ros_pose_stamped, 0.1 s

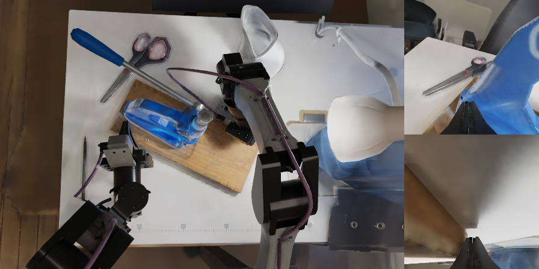R 351 -245 23, -31 -44 -85, 79 -61 3, 0. L 362 62 78, 99 3 -16, 6 -97 25, 0. Camera 212 26 1004, 14 -14 -98, -2 -99 14
right_pose: {position: {x: 0.3515, y: -0.2452, z: 0.0230}, orientation: {x: 0.864, y: 0.419, z: -0.243, w: 0.135}}
right_gripper: {position: 0.0000}
left_pose: {position: {x: 0.3623, y: 0.0625, z: 0.0778}, orientation: {x: 0.754, y: 0.105, z: 0.645, w: 0.073}}
left_gripper: {position: 0.0000}

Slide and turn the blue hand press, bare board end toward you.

right_pose: {position: {x: 0.3235, y: -0.2347, z: 0.0238}, orientation: {x: 0.858, y: 0.421, z: -0.274, w: 0.107}}
left_pose: {position: {x: 0.3635, y: 0.0623, z: 0.0844}, orientation: {x: 0.748, y: 0.111, z: 0.649, w: 0.082}}
